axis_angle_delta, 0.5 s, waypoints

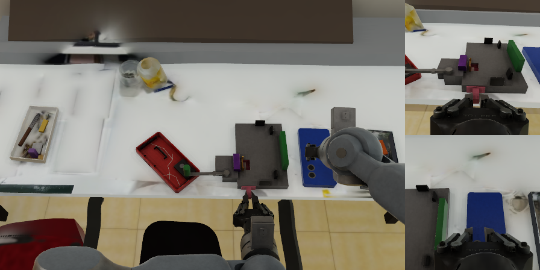R 648 -264 57, 50 -2 -87, -3 -100 0, 21. L 552 -98 14, 85 0 -53, 0 -100 0, 12. Camera 113 15 965, 54 0 -84, 1 -100 0

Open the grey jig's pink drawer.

right gripper: 2.0
left position: -7.5 -0.2 0.1; gripper: 0.9
